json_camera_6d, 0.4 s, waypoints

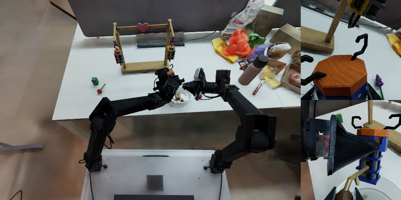R 184 -74 826, -88 -12 46, 40 -70 59, 19. L 107 -125 866, 19 -64 75, 88 -24 -42, 52. Camera 865, -1 -48 -87
{"right": {"position": [0.184, -0.074, 0.826], "rotation": [-0.248, -0.706, -0.664, 0.400, -0.699, 0.593], "gripper": 0.019}, "left": {"position": [0.107, -0.125, 0.866], "rotation": [-0.446, -0.731, -0.516, 0.875, -0.235, -0.422], "gripper": 0.052}}

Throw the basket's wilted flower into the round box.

{"right": {"position": [0.185, -0.069, 0.820], "rotation": [-0.239, -0.711, -0.661, 0.382, -0.695, 0.609], "gripper": 0.000}, "left": {"position": [0.109, -0.124, 0.865], "rotation": [-0.446, -0.733, -0.514, 0.874, -0.233, -0.426], "gripper": 0.011}}
